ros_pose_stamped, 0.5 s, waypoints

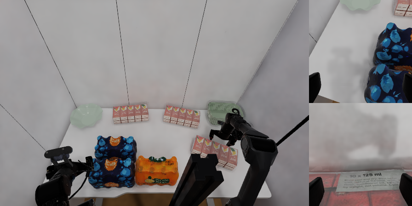R 374 -367 57, -3 2 -100, -39 -92 -1, 90. L 147 347 270, 65 21 -73, 29 -96 -2, 100. Camera -115 51 891, 70 -2 -72, 0 -100 3
right_pose: {position: {x: 0.3741, y: -0.3672, z: 0.0566}, orientation: {x: -0.979, y: 0.202, z: 0.019, w: 0.007}}
right_gripper: {position: 0.0901}
left_pose: {position: {x: 0.1469, y: 0.3467, z: 0.2705}, orientation: {x: -0.920, y: -0.132, z: -0.363, w: 0.064}}
left_gripper: {position: 0.0997}

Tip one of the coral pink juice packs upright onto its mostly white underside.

right_pose: {position: {x: 0.3076, y: -0.3442, z: 0.0465}, orientation: {x: -0.964, y: 0.241, z: 0.112, w: 0.021}}
right_gripper: {position: 0.0899}
left_pose: {position: {x: 0.1470, y: 0.3468, z: 0.2706}, orientation: {x: -0.920, y: -0.132, z: -0.363, w: 0.065}}
